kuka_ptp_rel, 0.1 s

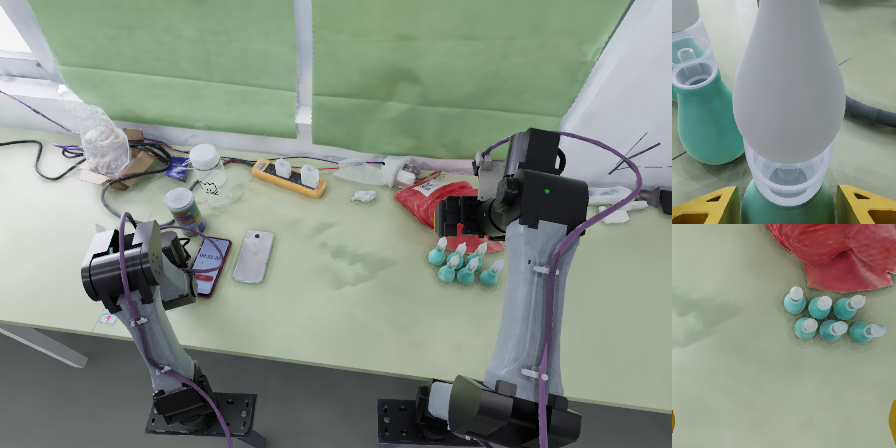R joints -13 77 98 -83 -7 -11, 276 -272 323, 48 2 -88, 0 -100 -2, 93. L joints 20 119 33 60 -25 -11, 376 438 24, 63 67 -40, 73 -68 0, 38. Camera -114 -37 871, 57 1 -82, 3 -100 1

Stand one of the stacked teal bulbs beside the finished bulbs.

L: PTP_REL {A1 -0.06, A2 -1.21, A3 -0.13, A4 -1.05, A5 -0.05, A6 -0.03}
L: GRIP(36.1)
